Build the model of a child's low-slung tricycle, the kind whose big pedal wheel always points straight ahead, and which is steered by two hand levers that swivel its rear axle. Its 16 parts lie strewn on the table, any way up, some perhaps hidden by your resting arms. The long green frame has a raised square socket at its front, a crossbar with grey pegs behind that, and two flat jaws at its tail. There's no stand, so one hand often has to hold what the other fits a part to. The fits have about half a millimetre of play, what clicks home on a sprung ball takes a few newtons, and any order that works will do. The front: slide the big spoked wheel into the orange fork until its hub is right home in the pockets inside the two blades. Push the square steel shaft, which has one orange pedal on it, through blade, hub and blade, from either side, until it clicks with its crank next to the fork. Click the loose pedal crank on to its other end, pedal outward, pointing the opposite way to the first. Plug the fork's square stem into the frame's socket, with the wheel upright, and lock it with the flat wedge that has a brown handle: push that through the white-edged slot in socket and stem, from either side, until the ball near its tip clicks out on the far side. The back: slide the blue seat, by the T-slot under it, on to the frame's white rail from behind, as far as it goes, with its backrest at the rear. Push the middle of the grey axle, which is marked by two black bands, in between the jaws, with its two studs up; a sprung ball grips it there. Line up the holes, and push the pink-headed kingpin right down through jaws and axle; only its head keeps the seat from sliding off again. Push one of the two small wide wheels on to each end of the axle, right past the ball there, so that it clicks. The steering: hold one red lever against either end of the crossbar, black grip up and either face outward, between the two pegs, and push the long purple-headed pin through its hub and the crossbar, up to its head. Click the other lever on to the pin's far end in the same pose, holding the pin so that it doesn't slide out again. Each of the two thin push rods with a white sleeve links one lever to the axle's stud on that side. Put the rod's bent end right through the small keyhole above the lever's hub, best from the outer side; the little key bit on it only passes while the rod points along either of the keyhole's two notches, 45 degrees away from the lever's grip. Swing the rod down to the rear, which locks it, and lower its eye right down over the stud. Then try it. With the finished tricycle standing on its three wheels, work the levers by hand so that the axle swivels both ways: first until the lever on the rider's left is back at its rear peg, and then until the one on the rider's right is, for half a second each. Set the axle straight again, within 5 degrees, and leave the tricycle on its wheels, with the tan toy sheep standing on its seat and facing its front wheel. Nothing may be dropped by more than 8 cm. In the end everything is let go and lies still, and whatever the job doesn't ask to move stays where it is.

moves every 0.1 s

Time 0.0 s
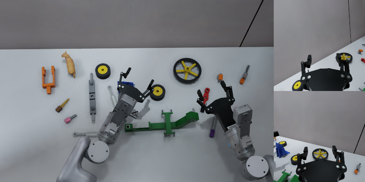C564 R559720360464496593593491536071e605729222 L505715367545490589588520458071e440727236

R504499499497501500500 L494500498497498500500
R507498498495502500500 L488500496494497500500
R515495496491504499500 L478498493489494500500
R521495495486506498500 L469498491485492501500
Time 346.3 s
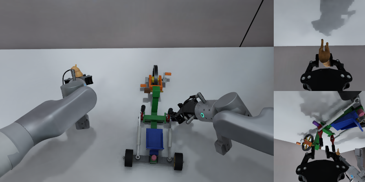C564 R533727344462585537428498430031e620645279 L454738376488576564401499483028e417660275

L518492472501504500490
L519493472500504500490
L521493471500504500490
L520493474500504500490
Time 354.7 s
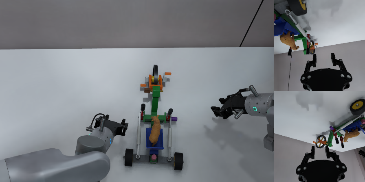C564 R562717343462585536429498430031e638645261 L485722333515578561404498526042e408642262

R502500501 L496495503
L499496503
L500497502
L500497502
L500497502
L500497502
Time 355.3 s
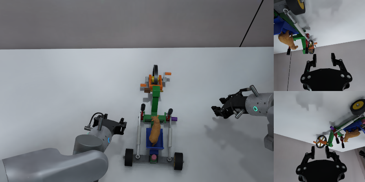C564 R563717344462585537428498430031e638645261 L484722333515578561403499526042e407642261

L500498501
L501498501
hold
hold
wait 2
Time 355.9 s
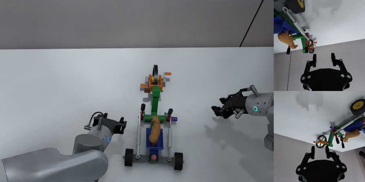C564 R563717344462585537428498430031e638645261 L484721334515577562403499526042e407642261

R497504504502497500495 L501502504501503501467
R495507509504495500495 L502505508503506502467
R490516515506491498495 L503510514505511504479
R484522520509488497495 L505515518506515505495
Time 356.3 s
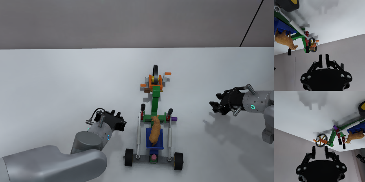C564 R561720350460582541435506424025e636646264 L486723339521573565408493538010e408643262

R482525521510487497495 L504517520506515506500
R483525521509486497495 L504517520506515506500
R488517512505491498495 L503512512503509503500e500513505
R489517513505492498495 L502512512503508504500e500514505
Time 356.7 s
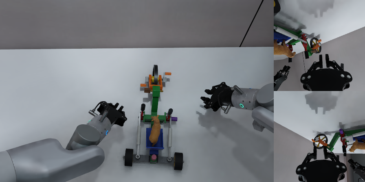C564 R556728358455578544449518416019e631648270 L488727346528570566417483554009e409646265

R484520520509488498495 L505513517505513504500
R488517512506492498495 L502511512503509503500
R489518512505492498495 L502511513504509504500
R484519521509488498495 L507513518506514505500
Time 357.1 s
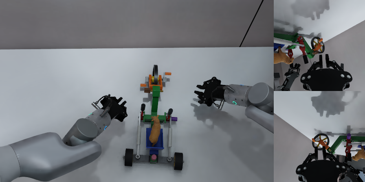C564 R551734365451574546462530412012e626651276 L490731353536567565429474565009e411648268

R488517512505492498495 L502511512503509503500e503511506
R489518512506492498495 L502512512503509503500e502513505
R484520520510487498500 L505513518506513504500
R488518512505492498500 L502511513504508504500
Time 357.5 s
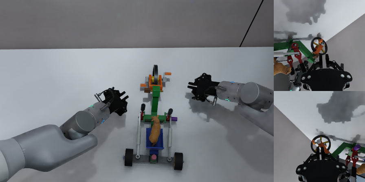C564 R547741372446570547475540412004e619656281 L492735359542564564441465573009e413651271

R489517513505492498500 L503512512504509504500
R483519520509488498500 L507513517506515505500
R488518512506492498500 L502511513503509504500e505511507
R489517512505492498500 L502511513504509504500e506514507
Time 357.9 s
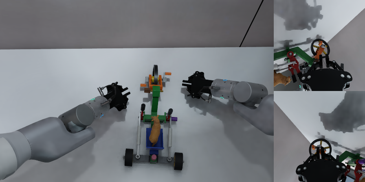C564 R543747379442567547487549414004e612662286 L494738365548563561456457579009e417654275

R484518519509489498500 L506513517506514504500
R480518514507491498500 L505517522507516505500
R481513508503495499500 L506518522507516506500
R480505504 L505519521507516507500
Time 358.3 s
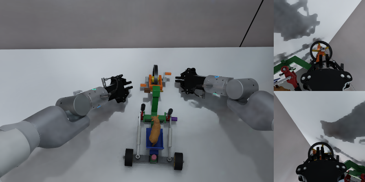C564 R537752384439564546497557418004e603668289 L496743374558560555479446581009e424659280

R479502500 L507518521507516506500
R482501499 L506517522506516506500
R486500499 L506517519506514506500
R490501499 L504512512504508504500
